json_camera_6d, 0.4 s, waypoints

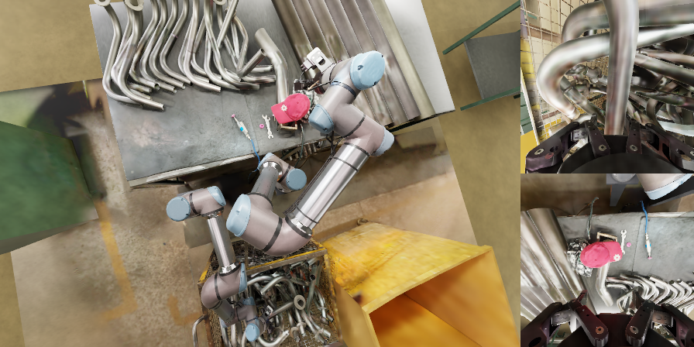R 193 -362 631, -19 -41 89, -97 20 -11, 87. L 76 1055 1129, 41 45 79, -41 -68 60, 58. Camera 992, 11 -8 -99
{"right": {"position": [0.193, -0.362, 0.631], "rotation": [0.132, 0.891, 0.434, -0.973, 0.199, -0.113], "gripper": 0.087}, "left": {"position": [0.076, 1.055, 1.129], "rotation": [-0.810, 0.577, 0.100, -0.414, -0.684, 0.601], "gripper": 0.058}}

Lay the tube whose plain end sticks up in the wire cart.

{"right": {"position": [0.193, -0.362, 0.631], "rotation": [0.132, 0.891, 0.434, -0.973, 0.199, -0.113], "gripper": 0.088}, "left": {"position": [0.070, 1.026, 0.985], "rotation": [-0.811, 0.576, 0.104, -0.413, -0.689, 0.595], "gripper": 0.047}}
